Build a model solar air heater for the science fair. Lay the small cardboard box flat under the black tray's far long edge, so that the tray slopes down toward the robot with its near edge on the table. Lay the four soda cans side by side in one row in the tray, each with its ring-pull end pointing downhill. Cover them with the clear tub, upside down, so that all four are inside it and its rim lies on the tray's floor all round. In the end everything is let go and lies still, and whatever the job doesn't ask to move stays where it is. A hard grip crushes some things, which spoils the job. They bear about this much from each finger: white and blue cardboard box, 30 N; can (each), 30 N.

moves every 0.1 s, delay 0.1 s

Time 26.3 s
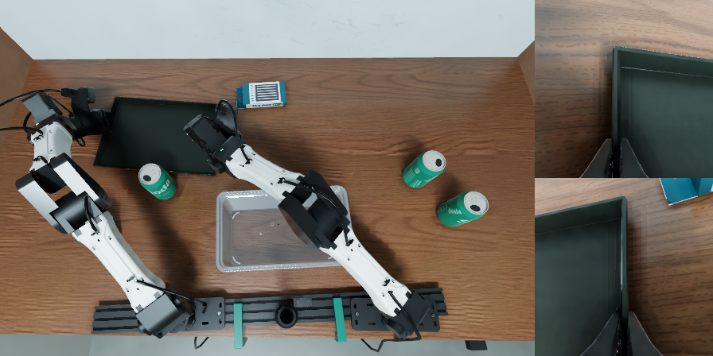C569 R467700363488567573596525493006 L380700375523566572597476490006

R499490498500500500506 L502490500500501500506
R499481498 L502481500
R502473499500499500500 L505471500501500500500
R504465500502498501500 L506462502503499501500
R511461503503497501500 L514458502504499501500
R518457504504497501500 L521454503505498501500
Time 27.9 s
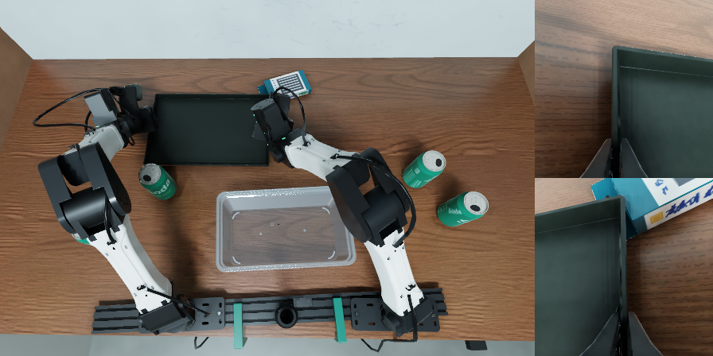C569 R506697371484567572597524499006 L418698375519565574597475497006

R551468514507497501500 L555465504507499501500
R550467513508498501500 L553466504507499501500
R544467513508498501500 L548466504508500501500
R540467512508498501500 L543466503508500501500
R532469510509498501500 L536469503508500500500
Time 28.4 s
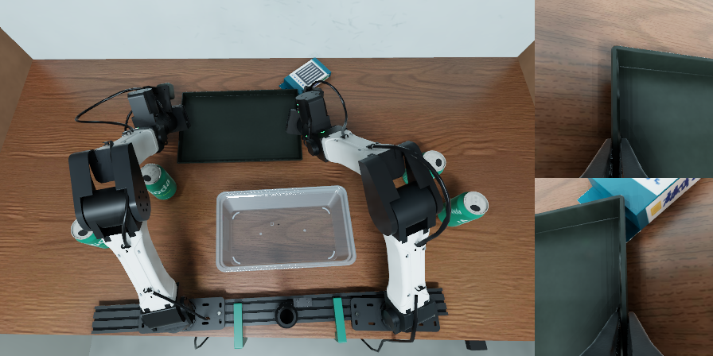C569 R527698375481567572597524503006 L439697376516564575597475500006

R527471509509499502500 L531471503508500501500
R519476507510498501500 L522476503509499501500
R513480507510497501500 L517480503510498501500
R510483507510497501500 L514482504509498501500
R509487506509498500500 L513486503507498500500
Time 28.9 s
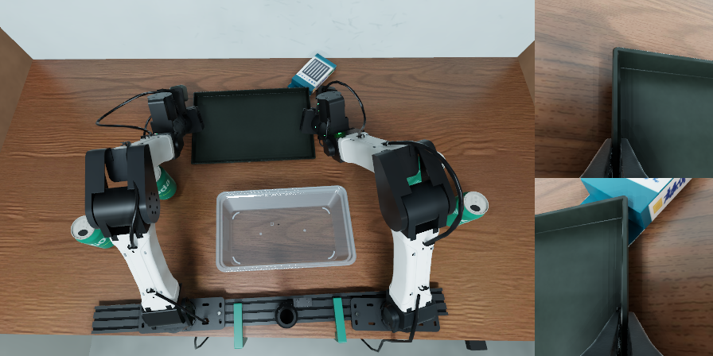C569 R532698376476562574596527509006 L444698377512559579597476503006

R509487506507499499517 L513487502506500500517
R509487506506500498517 L513486502505501500517
R507490504504501499510 L510488501503501500510
R503492501 L503489500
R502493500 L501489500
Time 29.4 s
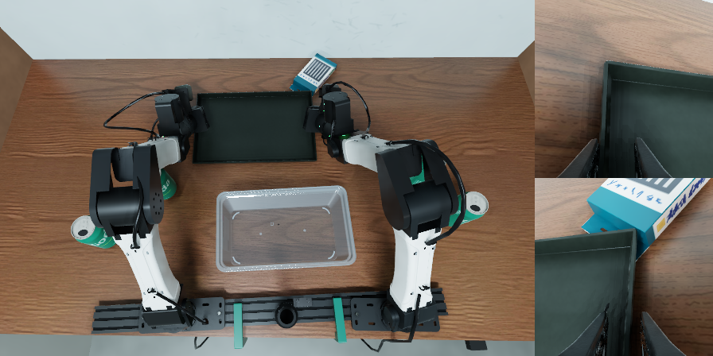C569 R534696378475558578596525512021 L448697377512557581597477502022

R502494500 L501489500
R502494499 L501490500
R502495499 L501490500
R502495499 L501490500
R502496499 L501491501
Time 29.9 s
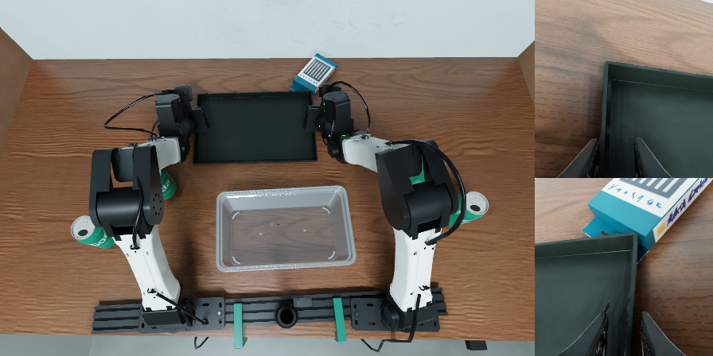C569 R534696378475557578596525512021 L448697377512557581597476502022

R501495499 L500491502
R501496500 L500493502
R500497500 L500496502
L496504500
L494508499
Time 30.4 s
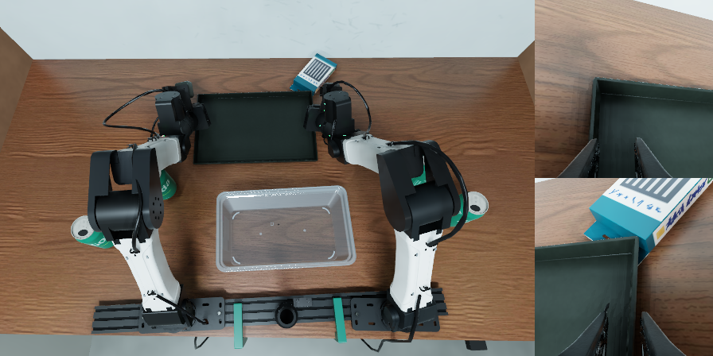C569 R534695378476557578596525512021 L449692378513554583597476501022

L495508499
L497507499
L497507499
L497507499
L498507499
L498507499
R502487500499500500507 L495493499499500500506
R504473500500500500507 L493479499499500500506
R514459499496496492540 L493463495494504508540
R521450500493492484540 L493441496493509516540
R525453499492486477540 L496431495494516524540
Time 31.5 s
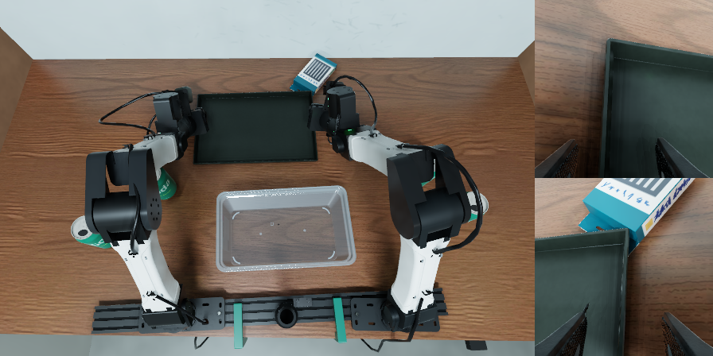C569 R540689374480569570598519509065 L448695371513570570598479502066

R524459497492480473536 L495436493494521529536
R524471488489476472523 L497455482490525531524
R526478483486473471507 L497467476488527531507
R528478478486472472500 L501469471487529530500
R528475477486470473500 L502465470488531529500
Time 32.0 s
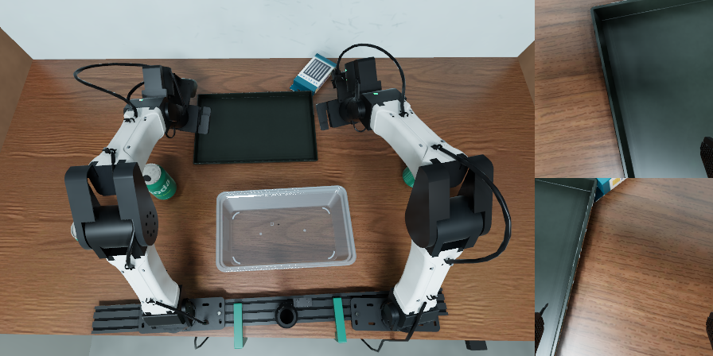C569 R551680364492589544594492533100 L447684359508589544597504474101

R529477473485470474500 L501463468488532528500
R530477472485469475500 L499464467487532528500
R532479470484469475500 L498466465486532528500
R533479469483469474500 L497468465485532527500
R533478471483470474500 L495468465485531527500
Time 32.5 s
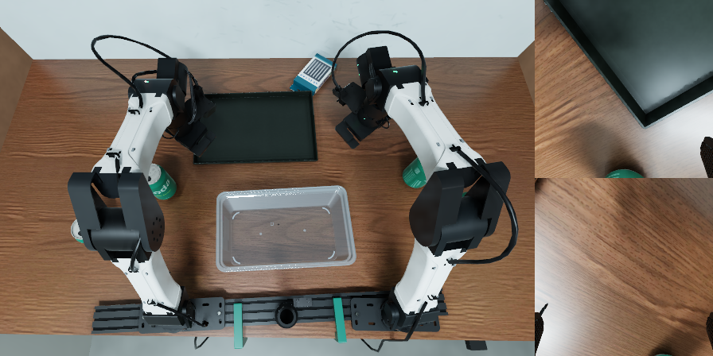C569 R564675346511598514571482568100 L449678340493599513575514435101

R534478473482470473500 L494469467485531527500
R535478476482470473500 L492469469486531528500
R535479477481470473500 L490468471485531528500
R538480478479470473500 L485468474485531528500
R540481478477470473500 L482469476484532528500
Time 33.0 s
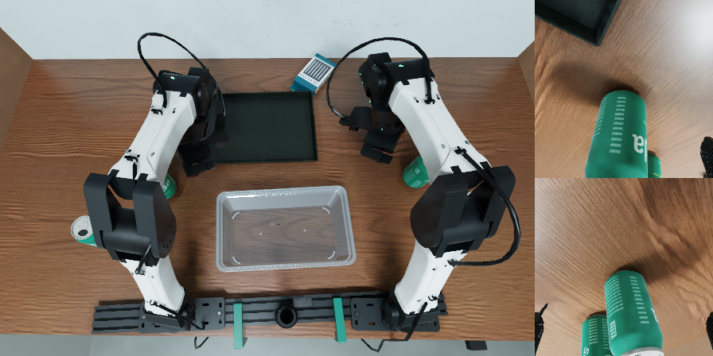C569 R578669333541591497539486591100 L449672324465593491541506409101

R542496480479474478500 L474482481487528524500
R542510482481479482500 L468496482489524521500
R530510489486486488500 L474499488493516515500
R518504494490491493500 L482494493496510510500
R506499500495493496500 L489489498500506506500
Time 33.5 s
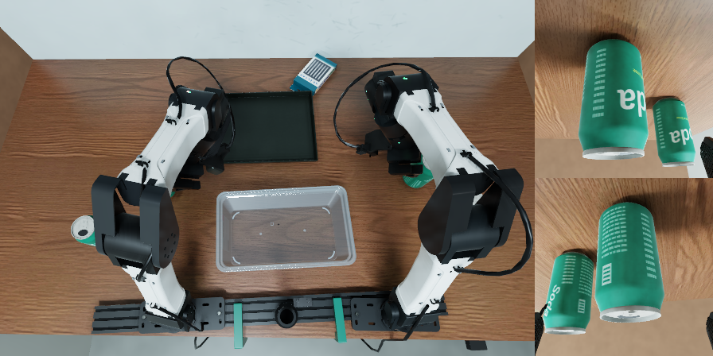C569 R590670326559580491516499599100 L442672318444582489515497401101

R503500500496495498500 L492489498501504505500
R502500499497497499500 L493489498501503504500
R501500499497497499500 L494490498502502504500
L495492499502502503500
L497495499
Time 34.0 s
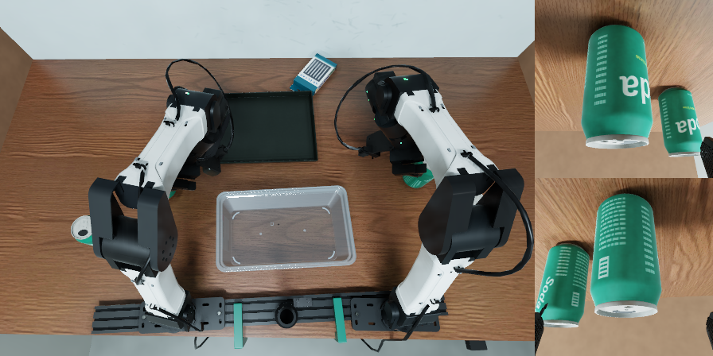C569 R591670326561579492512501599100 L441669318441581491512498401101

L499499499
hold
hold
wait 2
R490506515511507503500 L504505512506490492495
R480510531522514507500 L507511523513481485495
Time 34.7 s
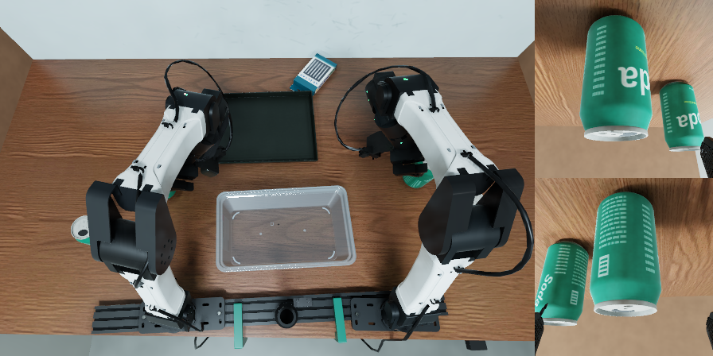C569 R591670327561579493512500599100 L440669317441580492512499401099

R472512541530520510500 L510515536519473479491
R465514547533523513500 L513521541520469476491
R460515548532524516500 L515524542519467473491
R459515548532525518500 L516522543519467472491
R458513549531525519500 L516519545519466471491
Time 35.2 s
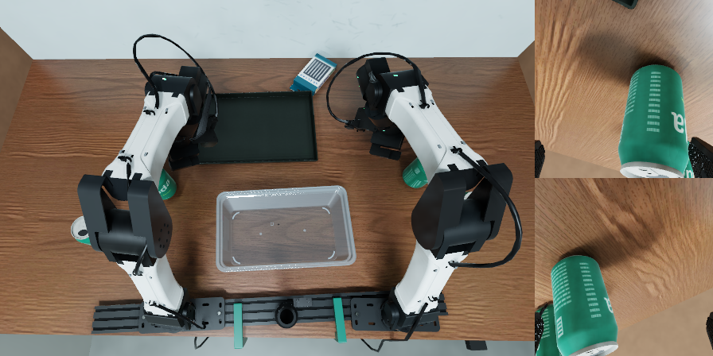C569 R581672345551584515537462585100 L441673333464593501548519414082

R456512549531525520500 L517518546519467471491
R455511550531525521500 L516517548519467470491
R455510550530525523500 L515516548518467469491
R454508550530525524500 L514514548517467469491
R454508550529524524500 L514513548517467468491
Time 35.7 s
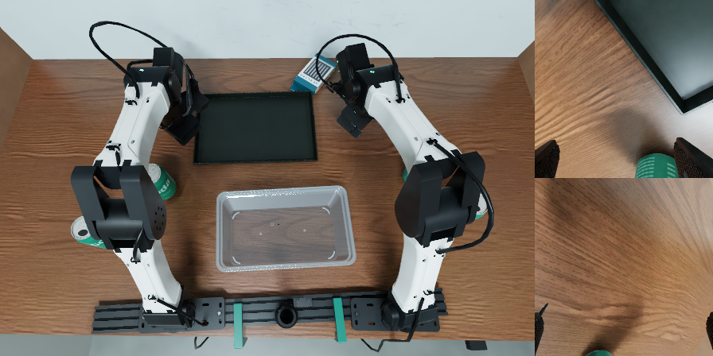C569 R567673363541583537565445553100 L442676349488597520580522443067

R453508549529524524500 L515513547517468467491
R454508548529524525500 L515513545516469466491
R456509546529524524500 L514520540513470465491
R459508545529525523500 L514531534510472463491
R460510541529525523500 L513548523505478467491
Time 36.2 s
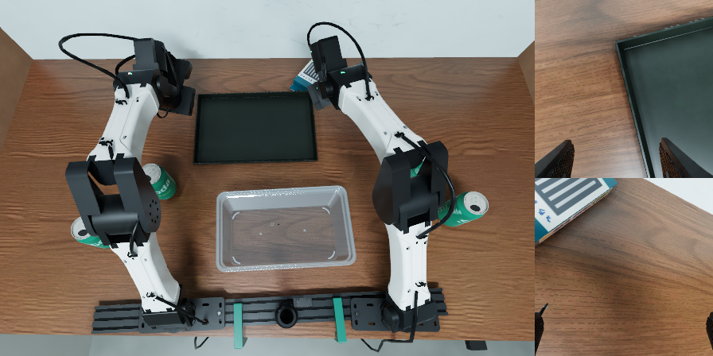C569 R548674385531572562589456506100 L443676373508583555599500486048

R462512538530525523500 L512559513501483471491
R463518533529524524500 L510551502496490479491
R464523530529523524500 L509537496493495485494
R472535521523519521500 L507520497495498490500
R479544513517515517500 L506514499497499493500
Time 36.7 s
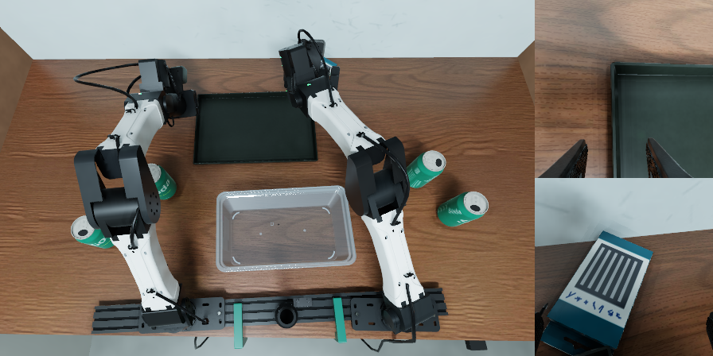C569 R533679399532552579595487470100 L445687376516579559598480500036

R490534506510511511500 L505514499497500494500
R496523502504507506500 L504514499497500495500
R498512501502504504500 L503514499497500496500
R496507502502503503500 L502510500498500497500
R496507502502502503500 L501503501
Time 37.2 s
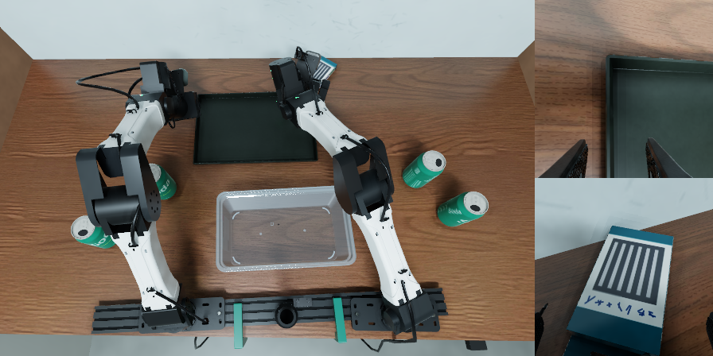C569 R532686400534549580592497462100 L446691375520580557597475501036

R496507502502501502500
R496508501 L500498502
R496507500 L499498502
R497504500 L499498502
L499498502
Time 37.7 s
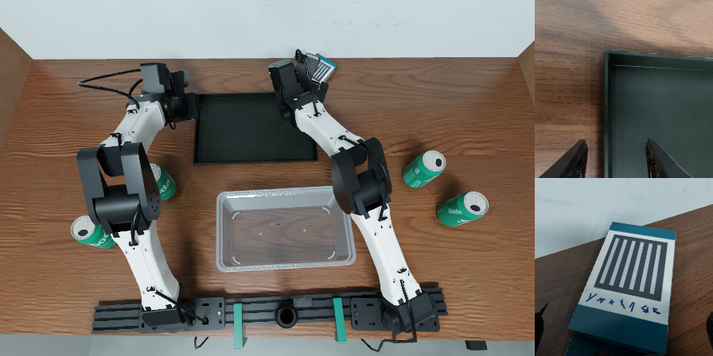C569 R531689400535549580592498461100 L446691375521580557597474501036

R500496501 L499498502
R500496501 L500498502
R500497501 L499498502
R500497501 L500498502
R501498501 L500498502
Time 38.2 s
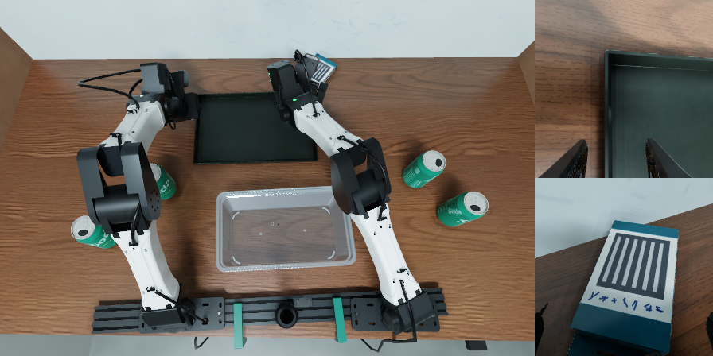C569 R530688400534548581592499461100 L446691375521580557597474501036

L499498502
L499498501
hold
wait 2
L501509504
L502519508
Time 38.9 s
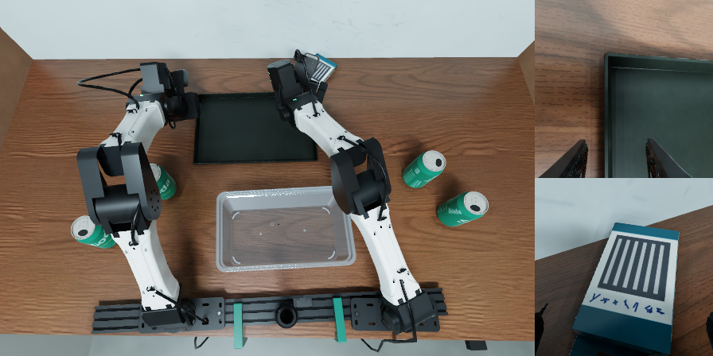C569 R530688400534548581592499461100 L446691376521579558597474501036

L503525507500500501495
L504526504498500500495
L505518502498500500493
L504513502499500500495
L504506502
